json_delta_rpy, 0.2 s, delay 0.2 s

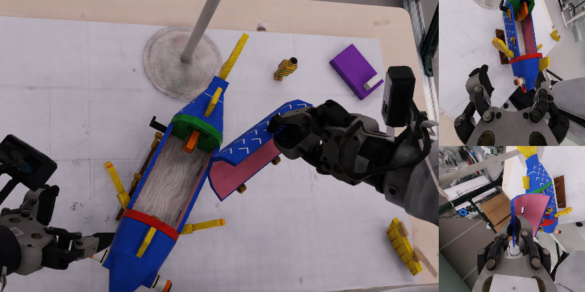R 330 -51 306, 55 53 -65, -62 -27 -74, 6. L 241 184 155, 34 -73 -59, -54 -66 52, 89. Camera 147 199 852, 26 -28 -92, -8 -96 27

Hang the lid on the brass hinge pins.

{"right": {"position": {"x": 2.3, "y": 23.7, "z": 0.2}, "rotation": {"roll": 0.4, "pitch": -3.0, "yaw": 3.9}, "grip": 0.00}, "left": {"grip": 0.75}}
